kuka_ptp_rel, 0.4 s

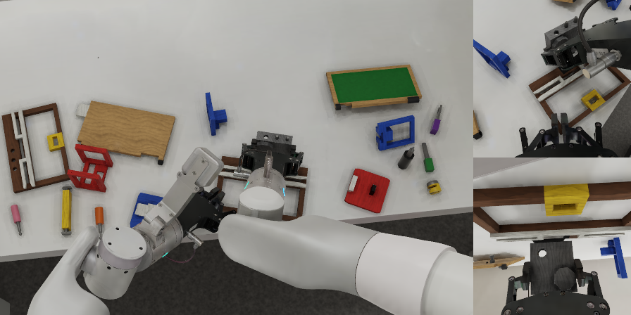R joints 70 -6 -115 -44 -47 9 55, 618 -21 52, 69 -21 -70, 28 96 -1, 58. L joints -39 33 62 -70 -43 21 -15, 553 81 43, 53 -55 -64, -72 -69 0, 4. Camera 193 89 1060, 38 -5 -92, -12 -99 0

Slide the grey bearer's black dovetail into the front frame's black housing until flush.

R: PTP_REL {A1 -0.06, A2 0.08, A3 0.14, A4 -0.06, A5 -0.16, A6 -0.08, A7 0.08}
R: GRIP(16.6)
L: PTP_REL {A1 0.04, A2 -1.25, A3 0.71, A4 2.74, A5 0.45, A6 -1.80, A7 -0.50}
L: GRIP(3.3)
